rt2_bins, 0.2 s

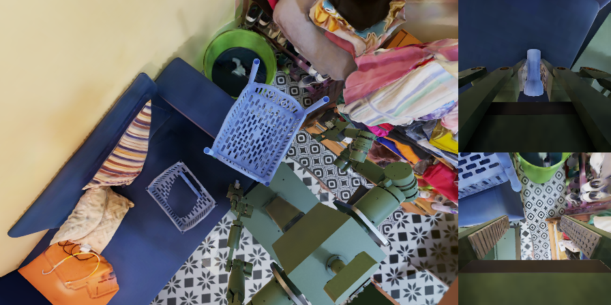R 312 -441 402, 27 -1 -96, 1 -100 2, 85. L 349 106 33, 13 -22 -97, -85 -52 0, 22. Camera 502 40 1640, 3 -3 -100, -66 -75 0

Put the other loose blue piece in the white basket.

0 128 128 128 128 128 128 0 131 136 155 128 128 128 255
